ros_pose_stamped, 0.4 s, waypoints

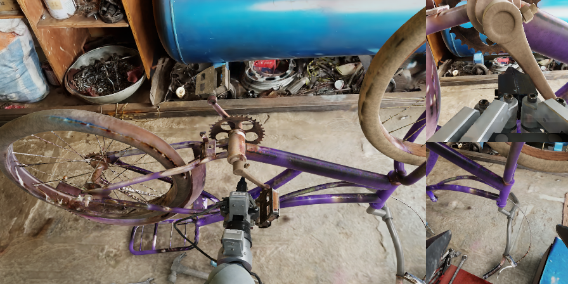R 423 -435 546, 75 34 -56, 42 -91 2, 101. L 621 66 481, 100 -3 -7, -3 -100 -1, 0. Camera 10 -1 1330, 65 14 -75, 9 -99 -11
right_pose: {position: {x: 0.4232, y: -0.4350, z: 0.5463}, orientation: {x: -0.862, y: -0.195, z: -0.457, w: 0.095}}
right_gripper: {position: 0.1014}
left_pose: {position: {x: 0.6212, y: 0.0665, z: 0.4808}, orientation: {x: 0.732, y: -0.014, z: 0.681, w: 0.009}}
left_gripper: {position: 0.0000}

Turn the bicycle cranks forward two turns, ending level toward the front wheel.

left_pose: {position: {x: 0.6180, y: 0.0275, z: 0.5295}, orientation: {x: 0.648, y: -0.063, z: 0.756, w: 0.069}}
